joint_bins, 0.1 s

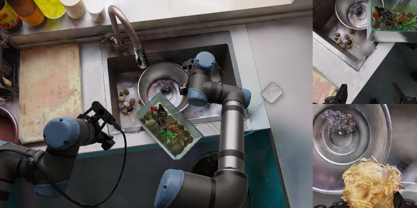R joints 90 -40 63 -106 -89 -23, 754 -165 -1, -10 2 -100, 39 -92 -5, 57. L joints -93 -81 -106 -72 85 28, 461 125 293, 19 -12 -97, -53 -85 0, 68. Camera 362 -83 1216, 24 5 -97, 21 -98 0

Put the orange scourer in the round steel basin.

128 128 128 128 128 127 46 128 128 128 128 128 128 198
